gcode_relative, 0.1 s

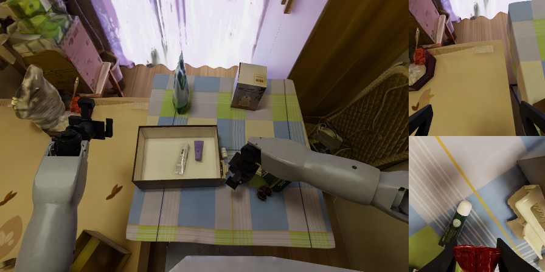R 417 -100 47, -10 7 -99, 58 82 0, 39. L 563 444 215, 78 8 -62, -1 -99 -15, 89. Base. Head 0 62. Camera 159 61 860, 47 -2 -88, 1 -100 2

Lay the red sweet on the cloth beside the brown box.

T1 G91 G1 X7.5 Y0.1 Z20.0 A0.4 B-0.9 C0.0 S36.6
T2 G91 G1 X0.0 Y0.0 Z0.0 A0.0 B0.0 C0.0 S88.5
